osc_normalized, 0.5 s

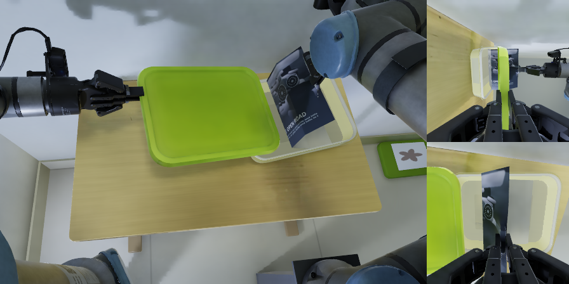R 453 -299 202, -1 8 -100, 15 -99 -9, 9. L 441 99 199, 14 -96 -26, 4 -26 97, 11. Camera 82 4 753, 39 -9 -92, -10 -99 5

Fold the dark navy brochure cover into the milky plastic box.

[0.049, -0.330, -0.637, 0.371, 0.054, 0.002, 1.00, 0.040, -0.222, 0.002, 0.000, 0.000, 0.000, 0.99]
